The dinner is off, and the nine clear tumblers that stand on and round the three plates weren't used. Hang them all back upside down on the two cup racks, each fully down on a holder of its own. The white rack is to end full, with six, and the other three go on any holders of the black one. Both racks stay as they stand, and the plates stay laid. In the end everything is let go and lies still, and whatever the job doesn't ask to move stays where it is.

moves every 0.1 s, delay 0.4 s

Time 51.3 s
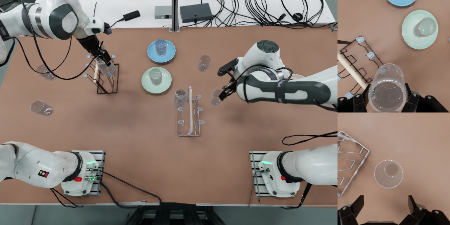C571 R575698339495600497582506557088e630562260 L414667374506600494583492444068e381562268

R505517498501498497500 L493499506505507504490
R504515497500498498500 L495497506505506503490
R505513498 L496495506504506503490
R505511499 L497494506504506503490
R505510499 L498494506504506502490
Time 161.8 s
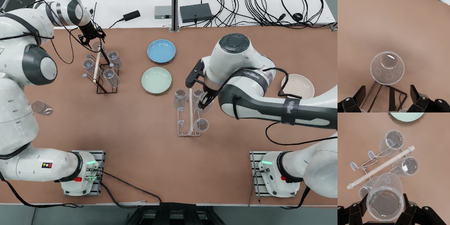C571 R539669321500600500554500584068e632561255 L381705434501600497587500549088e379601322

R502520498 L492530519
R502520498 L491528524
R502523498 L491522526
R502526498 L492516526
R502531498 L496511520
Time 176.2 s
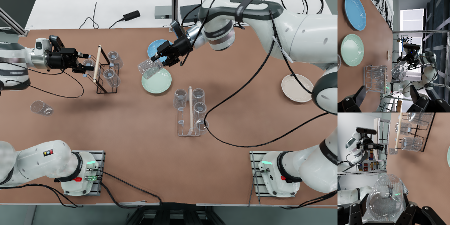C571 R481652358415538463536592514068e609582298 L405655364597523506523403503089e369564273

R509494481507490491490 L454521470498494517500
R509494480507490491490 L454521470497494517500
R509493480507490491490 L453520469496494517500
R509493479507490491490 L453520470496493517500
R509493479508490491490 L453520470496493518500
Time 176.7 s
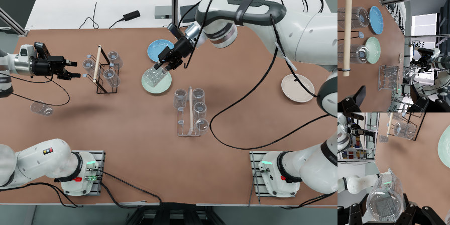C571 R485654351426551456544586525068e609580295 L390661358593536512535407505089e369562267

R509494479508491491490 L453520470495493518500
R509494479508491491490 L454520470495493518500
R510494478509491491490 L454519470495492519500
R511495477509491491490 L454519470494492519500
R512495476509492491490 L455519469494492519500
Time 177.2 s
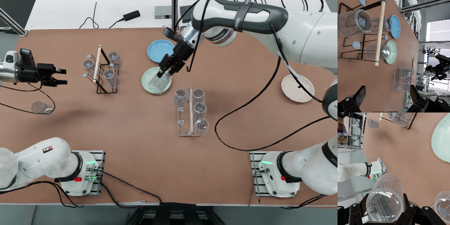C571 R489656343440564452551577539068e609578292 L373666352584552518550414511089e370561260

R513496474510492491490 L454519469494492519500
R515497473510492491490 L454519469493491519500
R515497473510492491490 L456518470493491519500
R516497472511493491490 L456519471492491519500
R517498471512493491490 L455520471492491520500
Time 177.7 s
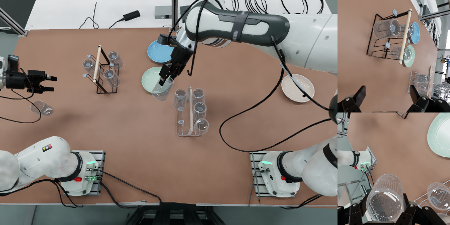C571 R492657336455576454554565554068e608576287 L356672345570568522565427522089e373561253

R516498473511494492490 L459519472492492519500
R515499472512494492490 L459520472491492519500
R515500472514494492490 L459522472490492519500
R513500475513495494490 L464520474491493518500
R514501472514495494490 L464523475490492519500
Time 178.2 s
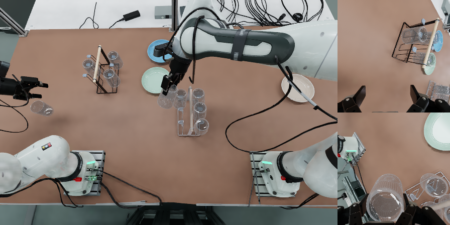C571 R498659325472588462555547568068e609572280 L338679338550584523575445537089e376561249

R516502470514495493490 L463525474489491520500
R515501474513496494490 L469523477490493517500
R514503474513496494490 L471527478489493516500
R513505476513497495490 L473529480489494516500
R513506478512497496490 L474531482489494515500
